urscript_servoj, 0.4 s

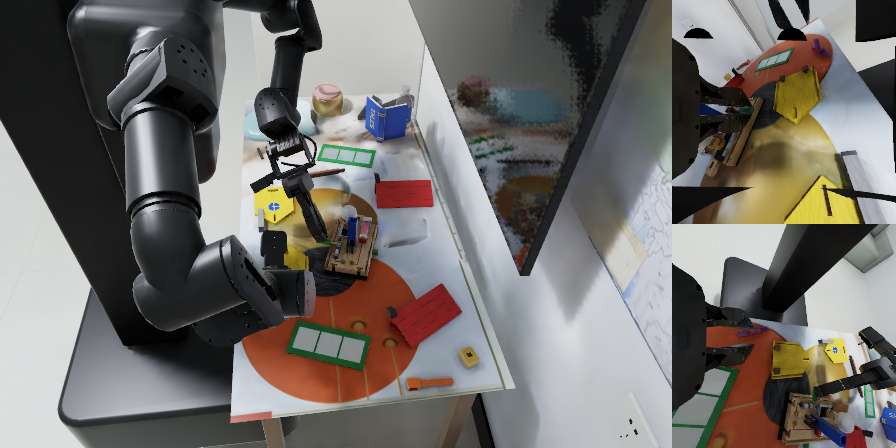R joints -42 -79 108 -121 -20 10 26, 97 -191 78, -22 52 -82, 97 7 -22, 30. L joints -61 45 -130 -116 -77 22 -30, 240 20 62, 34 -56 -75, 27 83 -49, 13. Camera 194 -895 1032, 7 70 -71, 100 -9 0
servoj([-0.7310, -1.3829, 1.8777, -2.1157, -0.3548, 0.1729, 0.4607]) # right
rq_move(184) # right
servoj([-1.0647, 0.7822, -2.2730, -2.0299, -1.3483, 0.3795, -0.5228]) # left
rq_move(225) # left

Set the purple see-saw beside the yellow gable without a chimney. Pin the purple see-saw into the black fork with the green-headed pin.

servoj([-0.6745, -1.3372, 1.9156, -1.7895, -0.1823, -0.3544, 0.4582]) # right
rq_move(183) # right
rq_move(255) # left
